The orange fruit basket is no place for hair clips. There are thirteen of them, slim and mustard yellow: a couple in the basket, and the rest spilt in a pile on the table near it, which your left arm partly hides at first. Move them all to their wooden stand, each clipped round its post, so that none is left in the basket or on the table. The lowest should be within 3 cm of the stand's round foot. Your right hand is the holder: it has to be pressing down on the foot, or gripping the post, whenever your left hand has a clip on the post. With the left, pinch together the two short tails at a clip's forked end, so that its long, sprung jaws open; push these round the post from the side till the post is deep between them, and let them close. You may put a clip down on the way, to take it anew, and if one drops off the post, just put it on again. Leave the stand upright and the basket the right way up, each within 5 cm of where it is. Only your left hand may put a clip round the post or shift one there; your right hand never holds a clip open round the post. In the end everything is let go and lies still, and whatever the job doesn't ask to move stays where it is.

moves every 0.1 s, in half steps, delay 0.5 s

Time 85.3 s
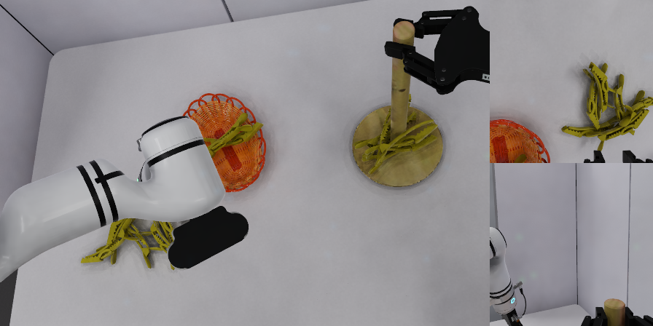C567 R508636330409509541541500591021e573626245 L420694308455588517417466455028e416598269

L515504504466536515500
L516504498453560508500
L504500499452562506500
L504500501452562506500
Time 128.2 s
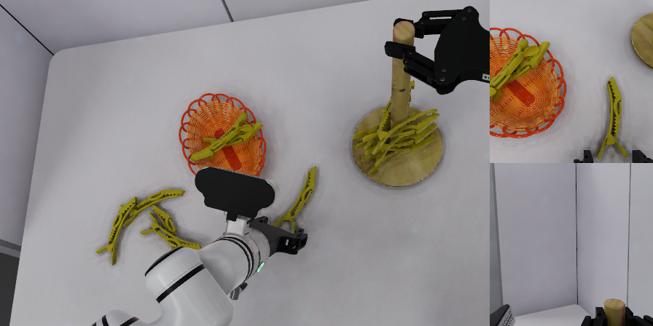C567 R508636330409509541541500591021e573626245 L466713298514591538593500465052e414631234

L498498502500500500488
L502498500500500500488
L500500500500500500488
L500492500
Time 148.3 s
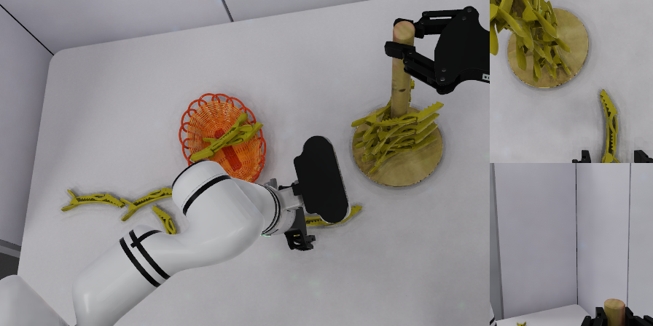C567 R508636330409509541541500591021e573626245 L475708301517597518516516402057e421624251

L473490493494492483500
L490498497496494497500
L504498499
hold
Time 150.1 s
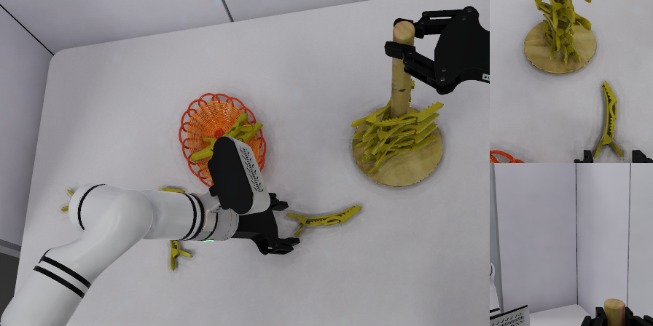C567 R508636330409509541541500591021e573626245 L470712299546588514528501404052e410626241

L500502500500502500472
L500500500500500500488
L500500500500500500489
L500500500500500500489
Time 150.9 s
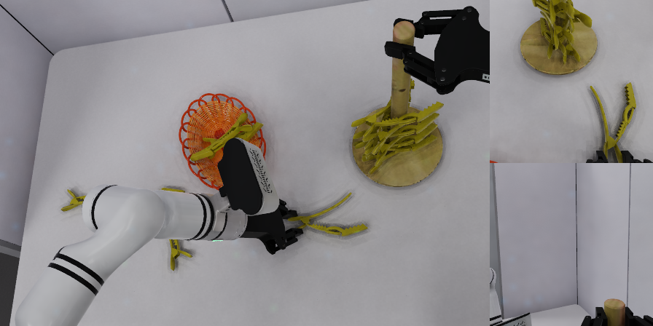C567 R508636330409509541541500591021e573626245 L472715300546588514528501404023e413627242

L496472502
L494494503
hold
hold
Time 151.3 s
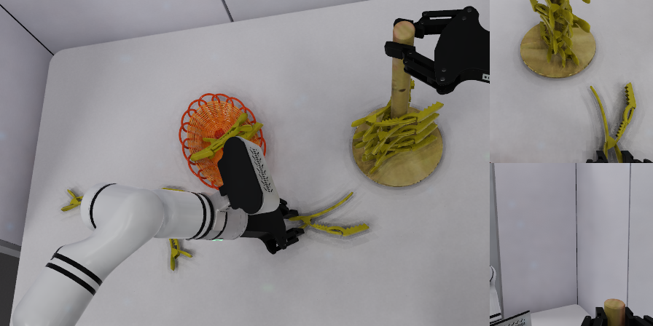C567 R508636330409509541541500591021e573626245 L472712300546588514527500404023e412626242

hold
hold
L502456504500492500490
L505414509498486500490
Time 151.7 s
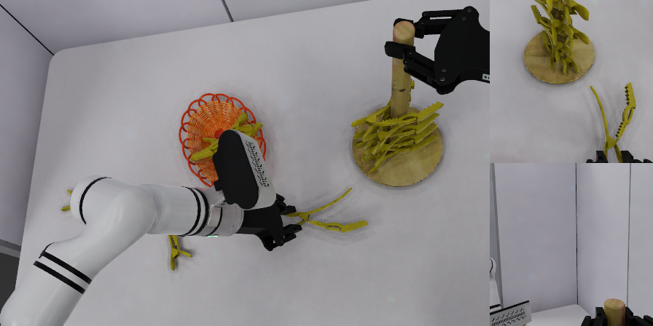C567 R508636330409509541541500591021e573626245 L472708300546588514527501404023e409625242

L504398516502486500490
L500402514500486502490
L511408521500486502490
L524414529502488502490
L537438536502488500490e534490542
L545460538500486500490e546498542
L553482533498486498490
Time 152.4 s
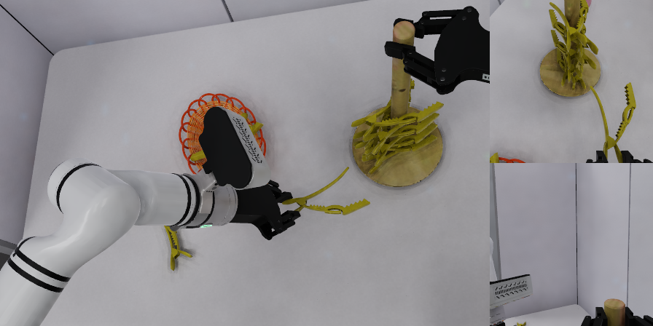C567 R508636330409509541541500591021e573626245 L473692301545588517538499408023e407622244

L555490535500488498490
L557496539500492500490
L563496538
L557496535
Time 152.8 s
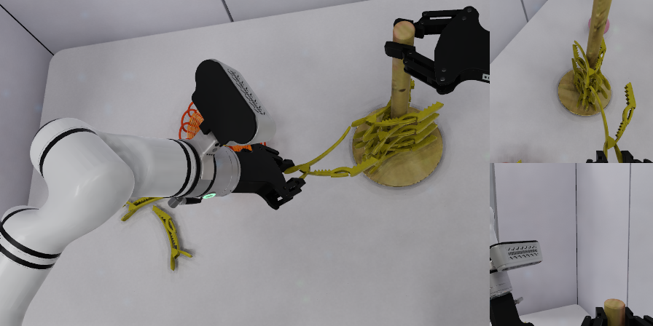C567 R508636330409509541541500591021e573626245 L478676308542588522549499413023e409618251

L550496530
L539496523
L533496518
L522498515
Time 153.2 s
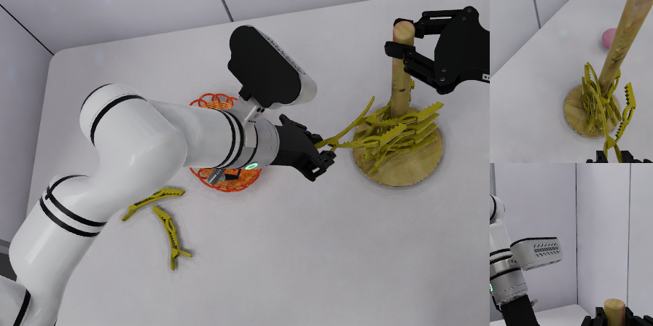C567 R508636330409509541541500591021e573626245 L488675316540588525556498417023e419616259

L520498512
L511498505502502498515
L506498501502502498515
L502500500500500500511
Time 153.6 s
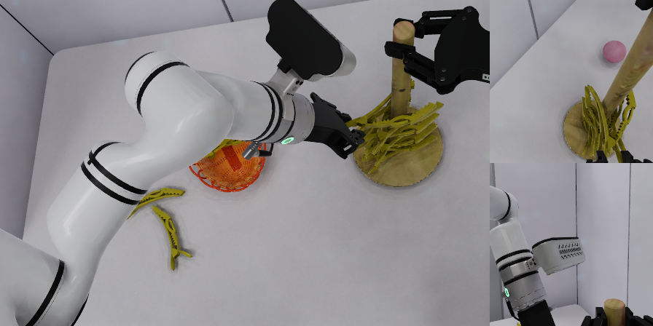C567 R508636330409509541541500591021e573626245 L496675321540588525556498417023e427614264

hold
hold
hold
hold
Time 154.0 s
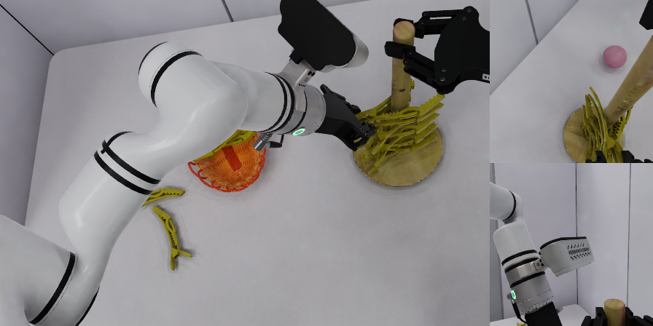C567 R508636330409509541541500591021e573626245 L499675323541588525555498417029e430613265

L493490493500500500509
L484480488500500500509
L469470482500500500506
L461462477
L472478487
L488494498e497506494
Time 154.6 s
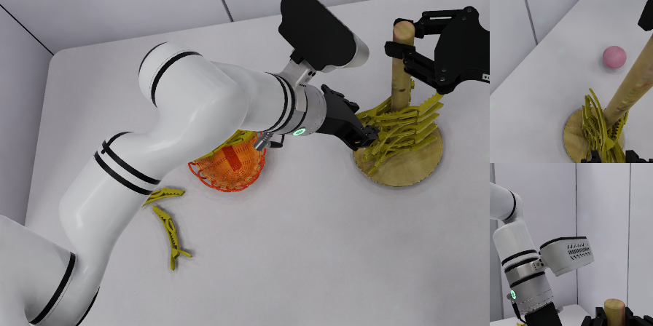C567 R508636330409509541541500591021e573626245 L499674323541588525555498416037e429613265

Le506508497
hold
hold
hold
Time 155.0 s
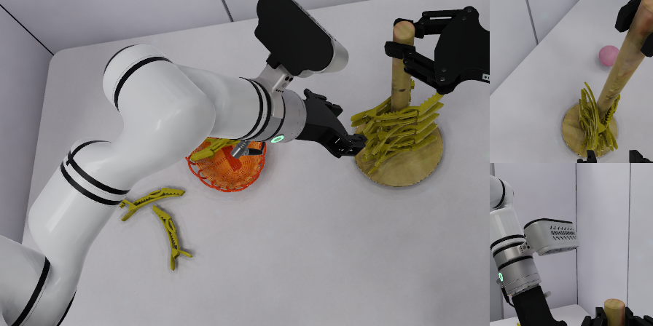C567 R508636330409509541541500591021e573626245 L494668319541588525555498416045e425612264

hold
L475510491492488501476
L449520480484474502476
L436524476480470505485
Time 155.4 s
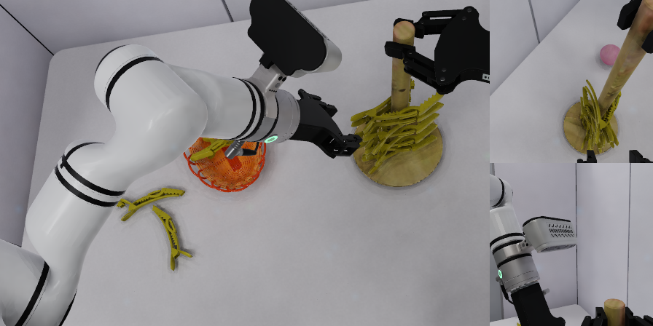C567 R508636330409509541541500591021e573626245 L493668319541588525555498417045e424613264

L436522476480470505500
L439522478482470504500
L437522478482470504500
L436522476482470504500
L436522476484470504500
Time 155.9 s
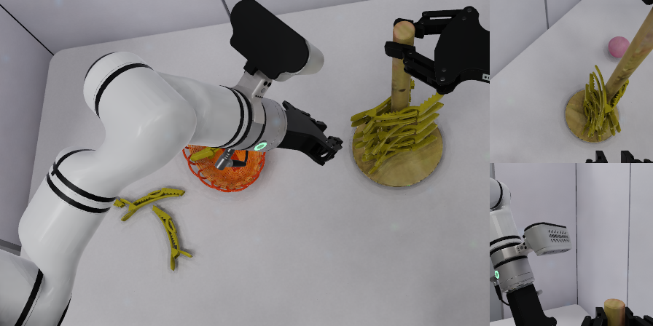C567 R508636330409509541541500591021e573626245 L487670316537590523565492424023e422614262

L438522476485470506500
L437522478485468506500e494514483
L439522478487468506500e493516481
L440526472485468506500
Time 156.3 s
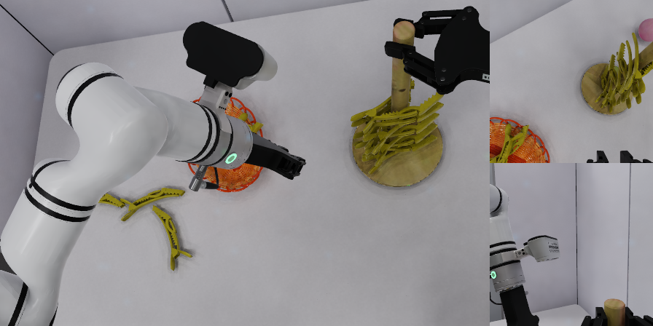C567 R508636330409509541541500591021e573626245 L475675311530594517580485442022e418616259

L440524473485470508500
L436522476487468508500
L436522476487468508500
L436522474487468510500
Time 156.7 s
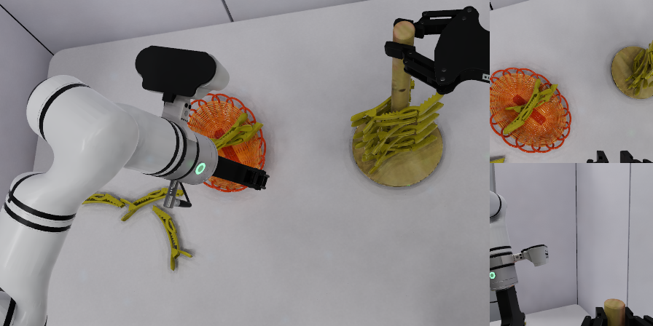C567 R508636330409509541541500591021e573626245 L461679307523596513592483464022e415618255

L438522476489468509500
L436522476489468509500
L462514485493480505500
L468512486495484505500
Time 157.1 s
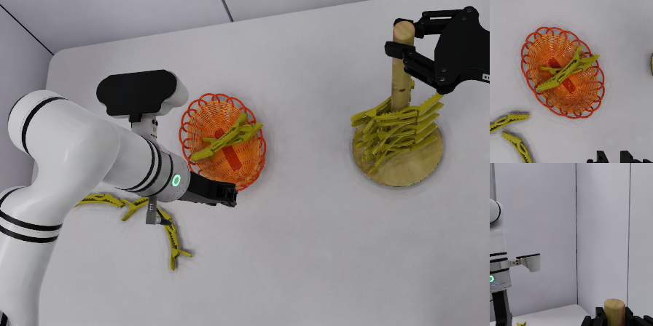C567 R508636330409509541541500591021e573626245 L449684301516598508598485488022e413620252

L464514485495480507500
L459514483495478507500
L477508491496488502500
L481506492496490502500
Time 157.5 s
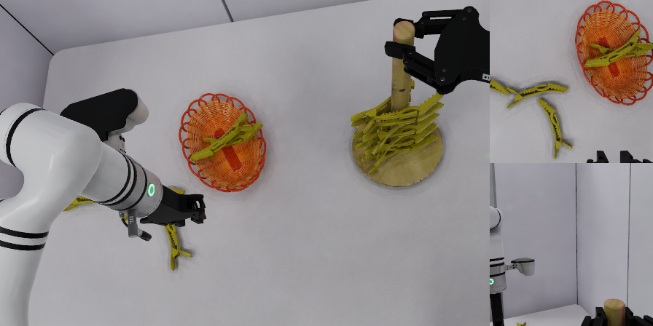C567 R508636330409509541541500591021e573626245 L437688297509600503599491511022e410621249

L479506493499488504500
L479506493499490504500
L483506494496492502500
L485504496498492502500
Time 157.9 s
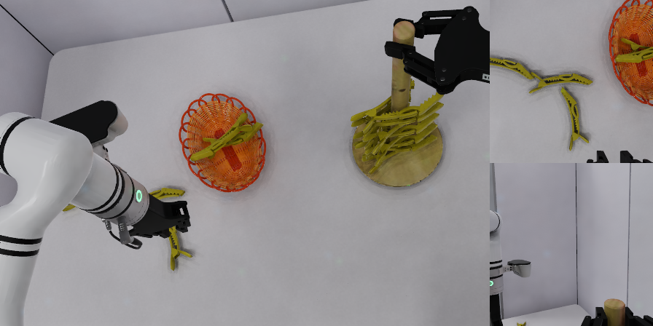C567 R508636330409509541541500591021e573626245 L431691294505600500597495523022e409622247

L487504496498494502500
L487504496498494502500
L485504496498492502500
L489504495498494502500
